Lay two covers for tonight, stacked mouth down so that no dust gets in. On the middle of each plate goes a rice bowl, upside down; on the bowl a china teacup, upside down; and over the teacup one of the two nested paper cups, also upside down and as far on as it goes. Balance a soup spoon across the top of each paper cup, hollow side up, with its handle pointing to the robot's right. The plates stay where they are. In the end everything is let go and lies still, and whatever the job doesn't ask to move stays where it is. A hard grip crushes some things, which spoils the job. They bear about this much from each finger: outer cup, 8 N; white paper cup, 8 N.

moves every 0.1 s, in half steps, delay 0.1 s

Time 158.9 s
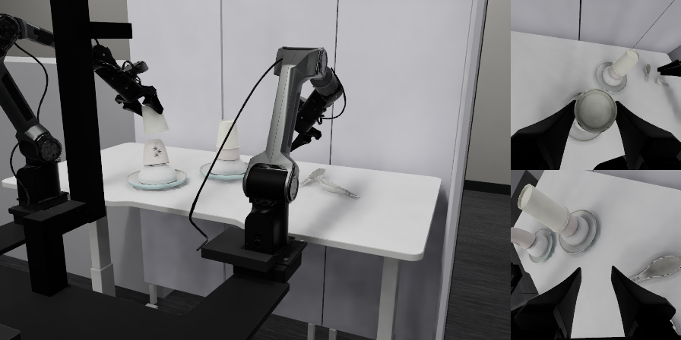C515 R523577591453577543588536532048 L427555595550571550581481445058

R627566436519440438500 L500502498525532529500
R622568431511440443500 L502500498513518517500
R617568426505440446500 L502500498507510507500
R588558436500452457500
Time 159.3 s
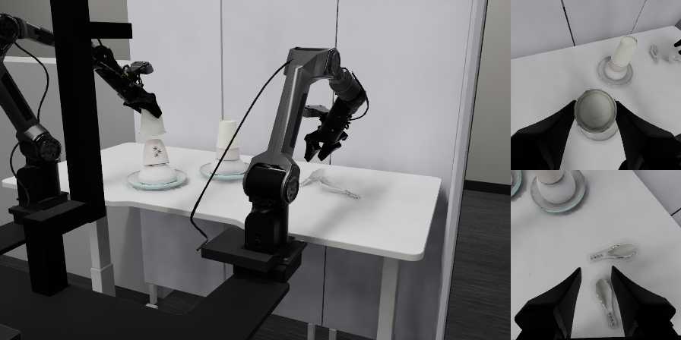C515 R544585582466585540578502562048 L426556596548571551573501431058

R564550448498462469500 L504500499
R531536468497478483500 L504500499
R512526480495490493500 L505500497
R502522488494496499500 L502498498
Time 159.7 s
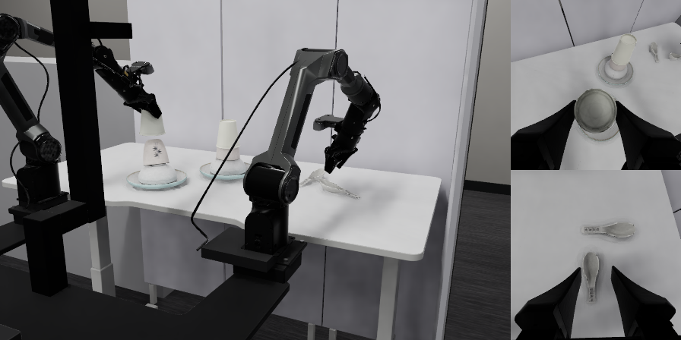C515 R554589575473589537564488576048 L426556596548572551571502430058

R500520490494498501500 L502498498
R500520490
R500518492
R500514492
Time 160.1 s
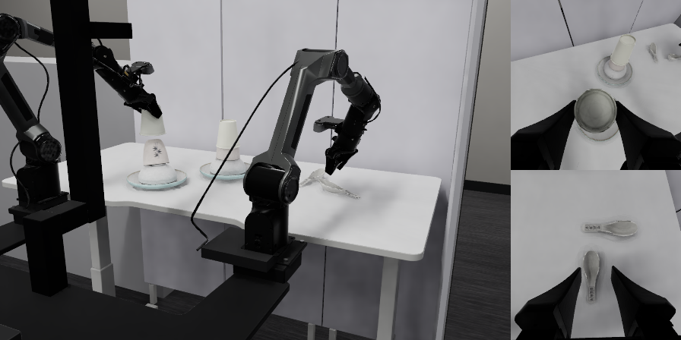C515 R554591575473590536563488577048 L426556596548571551571502430058

R499510494
R499506496
R498504498
hold
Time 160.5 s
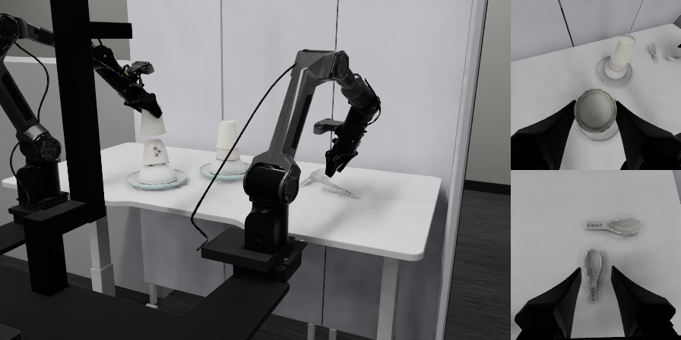C515 R554592574473590534563490577048 L426556596548571551571502430058

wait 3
R498508502
R495516503
R490532508
R483544513500500502500
R480546518
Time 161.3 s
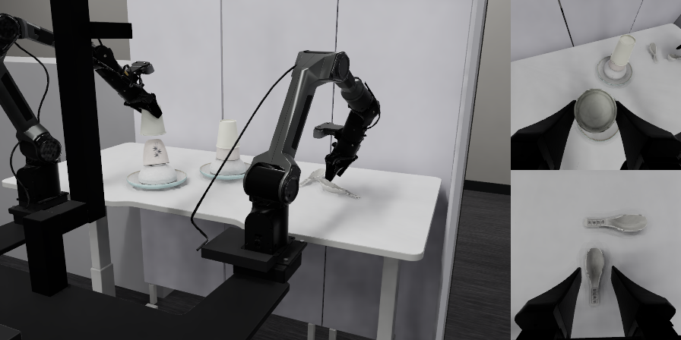C515 R554596574473590533563490577048 L426556596548571551571502430058

R480542520
R482528519
R487516514
R490506510
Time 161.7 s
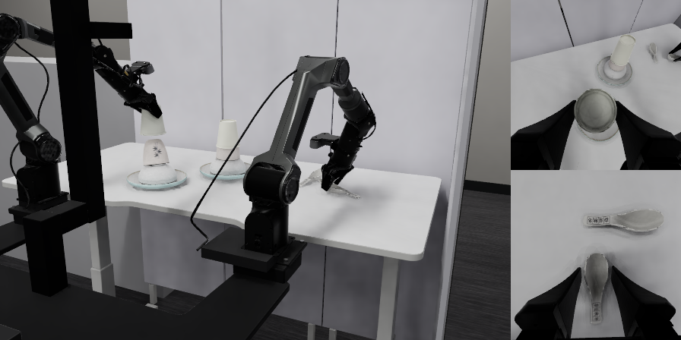C515 R552602576473590533563491577048 L426556596548571551571502430058

R492500509
R493498507
R493498507
R495498505
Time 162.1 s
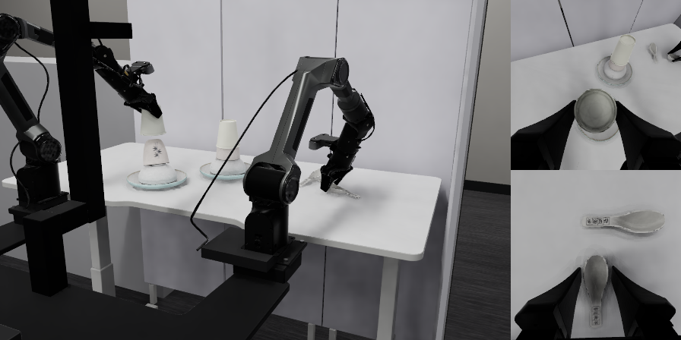C515 R552603576473590533563491577048 L426556596548571551571502430058

R497500504
hold
hold
R500498502500500500481
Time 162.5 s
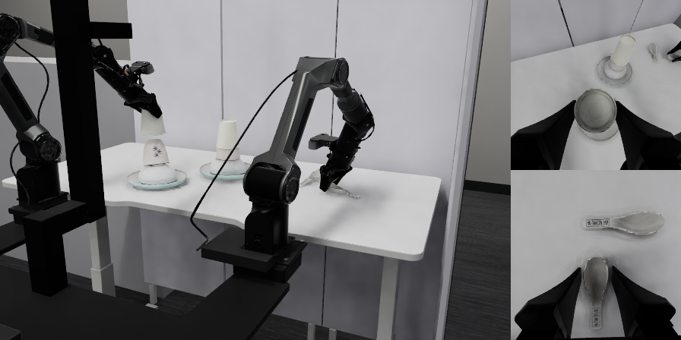C515 R551603576472590533563491577048 L426556596548571551571502430058

R500498500500500500481
R502498500500502500490
R502498500500502500493
R502500500500500500493
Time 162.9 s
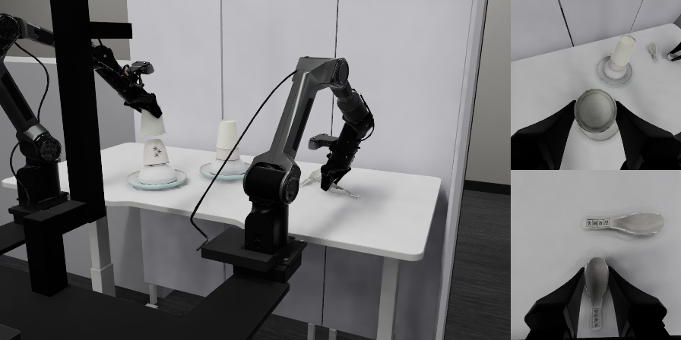C515 R551603577472590533563491577036 L426556596548571551571502430058

R500498500500500500493
R500490502 L498494502
R500480502 L495488503500498500500
R498454518505500497490 L473482521502488500500
R495432534507498495490 L452474537502478498500
R489408565516494491490 L414472560507464497500
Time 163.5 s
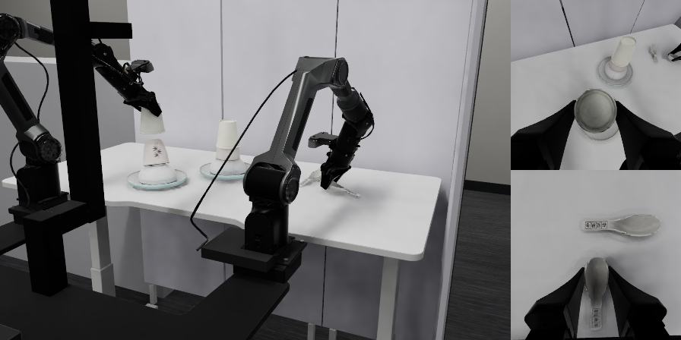C515 R551601578473590534563490577036 L425554597547572552573501432058

R482396588521492488490 L389472573509456496500
R469392602525492487490 L371476574511450496500
R458390606527492487490 L362476568513448498500
R445394599524492491490 L364474556513450498500
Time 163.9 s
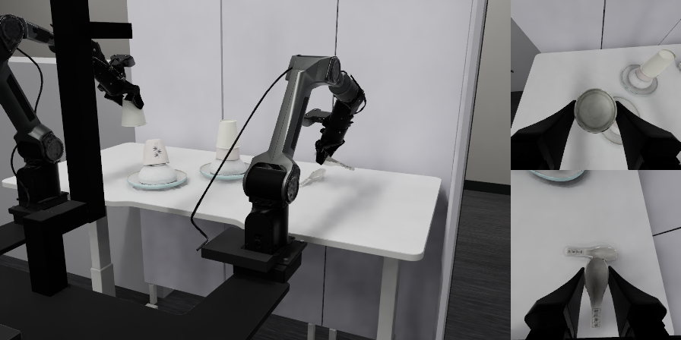C515 R548585594477586545559475577036 L407551608533569564588502453058

R438398594524492493490 L364476546513452498500
R426404585522492494490 L392482531510464500500
R415406577521492496490 L420484521510474502500
R403410568521492498490 L457490510508486502500
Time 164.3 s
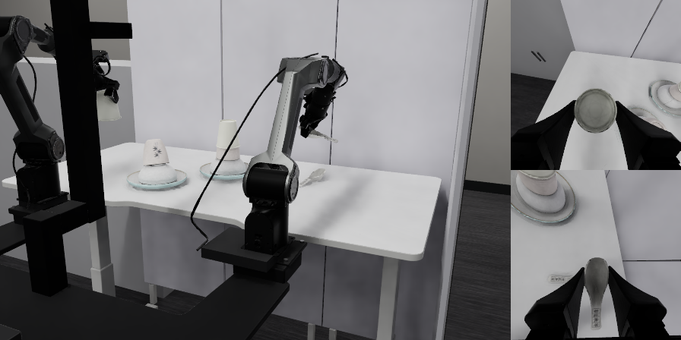C515 R537568610478580556553462575036 L387548615515566573597503477058

R392414560518490500490 L481492504506492499500
R381426545516490503490 L492494500
R372436535511490506490 L494496499
R365454524507490507490 L494498499
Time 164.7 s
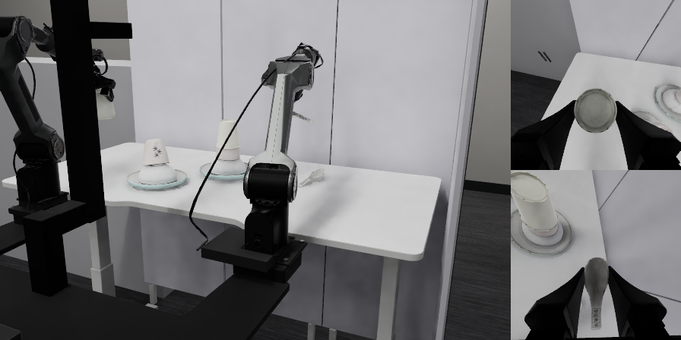C515 R518555621474573563548454574036 L384547616513565575598503480058

R360466515502488509490 L494498499
R356484504496488509490 L496500499
R354496495492488511490
R362506484488490508490
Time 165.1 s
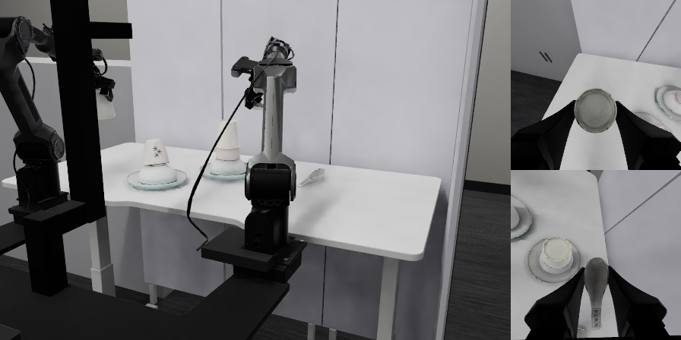C515 R493550623465571561545455577036 L384547616512564576598503481058

R370512478488492508490
R402510480491494506490
R433506487493498505490
R471504494
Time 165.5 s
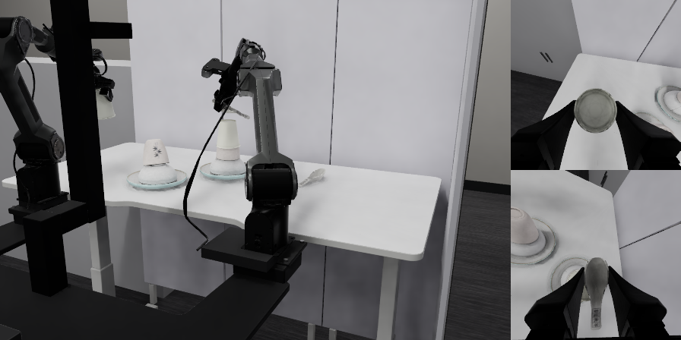C515 R471553620458573554541462583036 L383547616512564576598504481058

R494498499
R504494501
R506492501
R506492501
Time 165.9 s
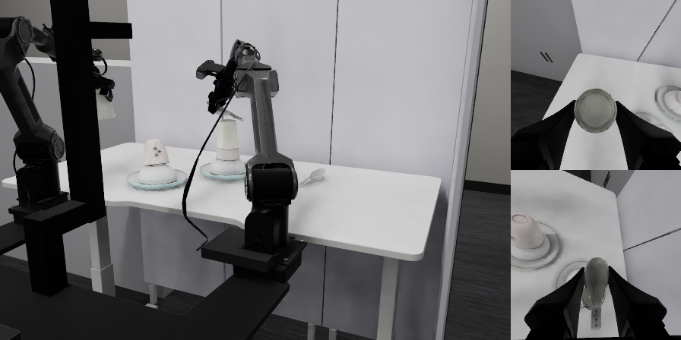C515 R468554619457573553542464584036 L383547616512564576598504481058

R506492501
R506492501
R504494501
R504496501
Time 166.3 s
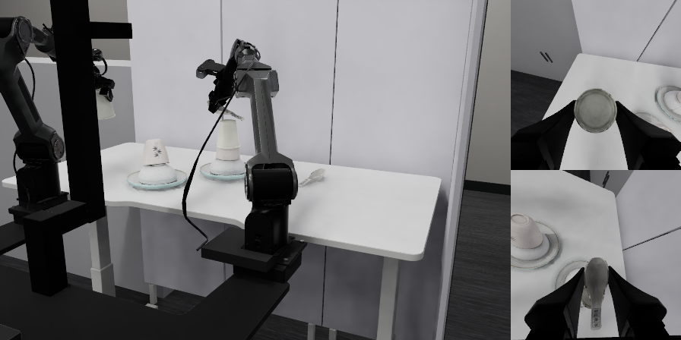C515 R468553619458573553542464583036 L383547616512564576598504481058

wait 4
R502502498
R504504499
R504510499
R504510501
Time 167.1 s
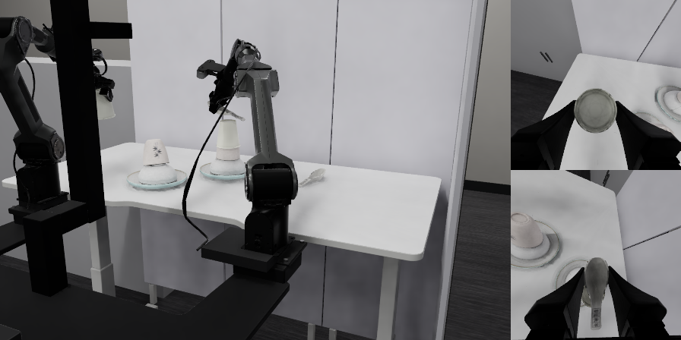C515 R469554619458574553542464583036 L383547616512564576598504481058

R504510503
R502510502
R500506502
R498504502
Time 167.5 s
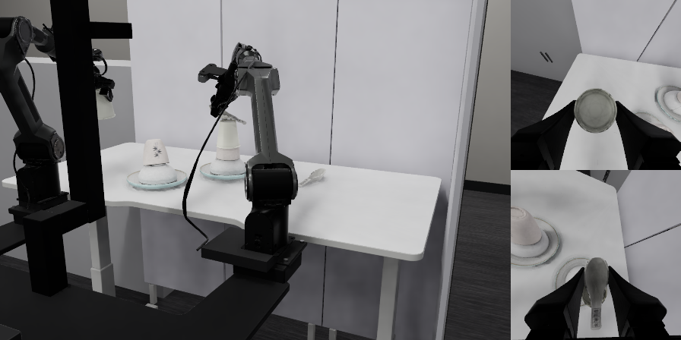C515 R470557619459575552543465583036 L383547616512564576598504481058

R498498502
R498494502
R496494501
R496494501
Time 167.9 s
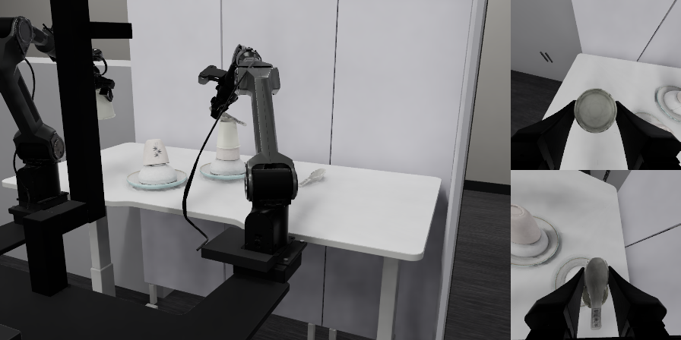C515 R470558619459575553542465583036 L383547616512564576598504481058

R496494501
R496494501
hold
hold
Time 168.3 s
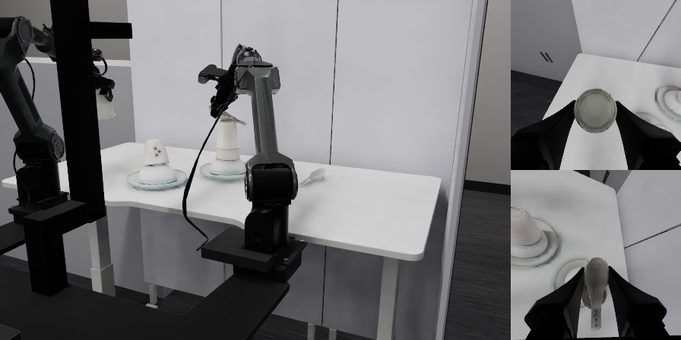C515 R469557619458574553542464583036 L383547616512564576598504481058

R500500500500500500526
R500500500500500500526
R500502500500500500517
hold
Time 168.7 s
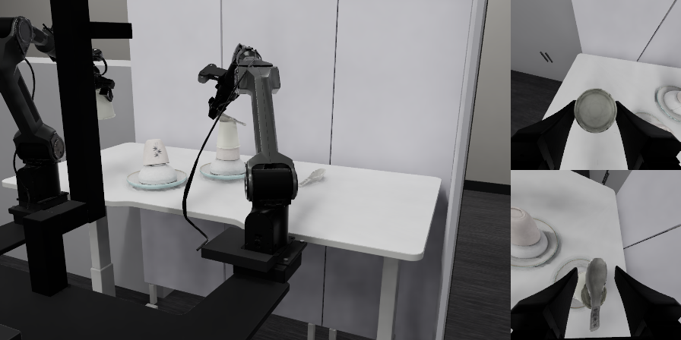C515 R469556619458573554542463583060 L383547616512564576598504481058

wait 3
R500498498
R500494498
R500484498
R500476498
